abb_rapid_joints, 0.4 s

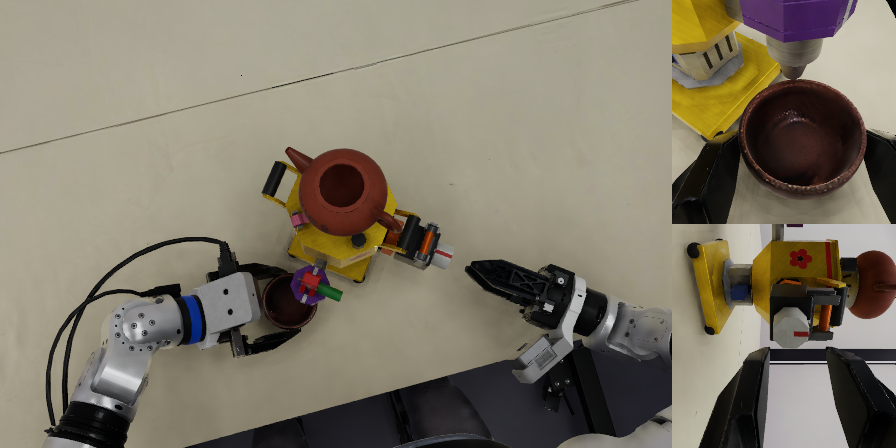R joints -50 -84 109 -9 -36 -3 -69, 214 -138 97, 57 82 1, -2 0 100, 32. L joints -31 59 -41 1 -34 -1 -58, 232 71 42, 2 -86 -50, -100 -2 0, 63. Camera 139 34 833, 21 -5 -98, -22 -97 0
T_ROB_R: MoveAbsJ [-49.9,-84.4,108.8,-9.0,-35.8,-2.5,-69.4], vmax, fine, tool0;
T_ROB_R: g_MoveTo 31.8;
T_ROB_L: MoveAbsJ [-31.1,59.4,-41.4,1.1,-33.6,-1.5,-57.6], vmax, fine, tool0;
T_ROB_L: g_MoveTo 62.8;

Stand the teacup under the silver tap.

T_ROB_R: g_MoveTo 32.9;
T_ROB_L: MoveAbsJ [-32.5,56.4,-42.7,-0.1,-32.2,1.8,-55.0], vmax, fine, tool0;
T_ROB_L: g_MoveTo 21.6;
